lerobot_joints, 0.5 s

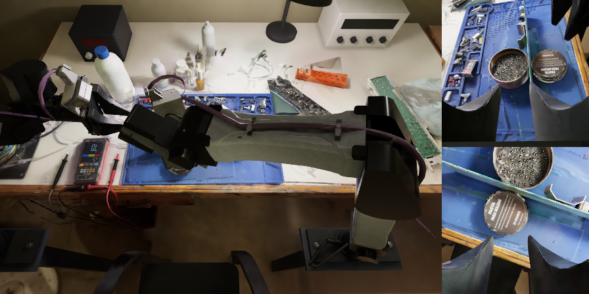R joints 72 113 93 -43 31 43, 202 -15 107, 61 22 -76, 36 -93 3, 39. L joints -32 92 42 33 55 23, 273 110 140, 5 -98 -17, -99 -2 -15, 33. Camera -77 -108 628, 49 -1 -87, 0 -100 1
{"right_j1.pos": 72.3, "right_j2.pos": 113.1, "right_j3.pos": 92.8, "right_j4.pos": -42.5, "right_j5.pos": 31.2, "right_j6.pos": 43.0, "right_grip.pos": 45, "left_j1.pos": -31.7, "left_j2.pos": 92.4, "left_j3.pos": 42.2, "left_j4.pos": 33.0, "left_j5.pos": 54.7, "left_j6.pos": 23.2, "left_grip.pos": 37}

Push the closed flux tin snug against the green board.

{"right_j1.pos": 79.8, "right_j2.pos": 125.9, "right_j3.pos": 105.8, "right_j4.pos": -61.0, "right_j5.pos": 39.8, "right_j6.pos": 75.1, "right_grip.pos": 46, "left_j1.pos": -31.7, "left_j2.pos": 92.4, "left_j3.pos": 42.2, "left_j4.pos": 33.0, "left_j5.pos": 54.7, "left_j6.pos": 23.2, "left_grip.pos": 38}
